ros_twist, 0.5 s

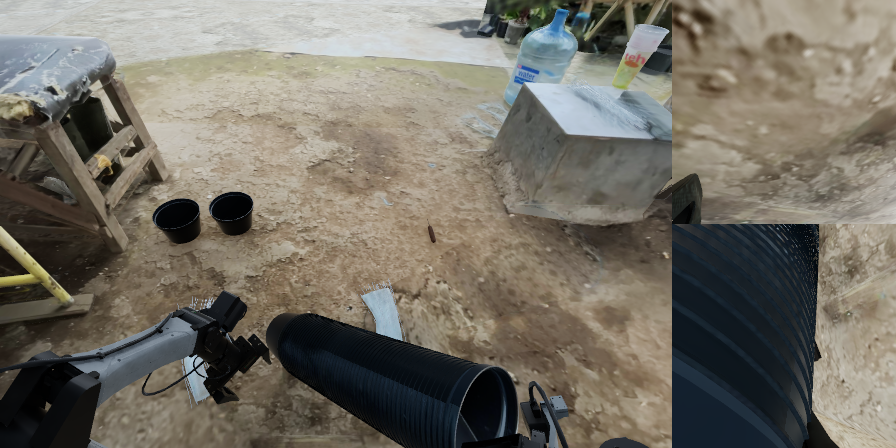R 28 -244 306, 42 77 -48, -32 -37 -87, 7. L 220 137 56, -7 -38 -92, 72 -66 22, 97. Camera -73 -35 861, 70 -2 -71, -1 -100 3

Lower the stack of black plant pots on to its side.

right_twist: {linear: {x: 0.010, y: -0.004, z: 0.004}, angular: {x: 0.02, y: 0.01, z: -0.14}}
right_gripper: {position: 0.000}
left_twist: {linear: {x: 0.067, y: -0.040, z: 0.002}, angular: {x: -0.04, y: -0.06, z: -0.12}}
left_gripper: {position: 0.098}
